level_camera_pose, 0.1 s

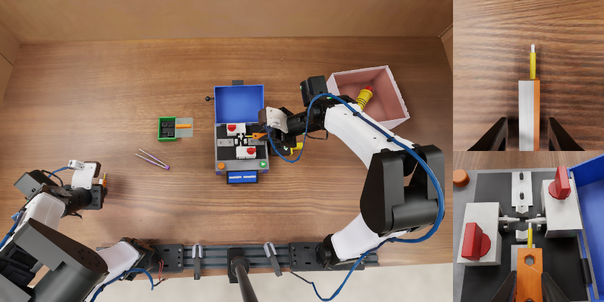R 110 696 273, -73 68 1, 1 1 100, 18. L -383 771 120, 3 94 33, 100 -1 -4, 30. Camera 787, 0 95 31, 100 0 0
R527674318427568501501501600018 L404693280503594533600499496030

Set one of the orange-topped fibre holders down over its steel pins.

R525673317423564498497500600012 L404693280503594533600499496031
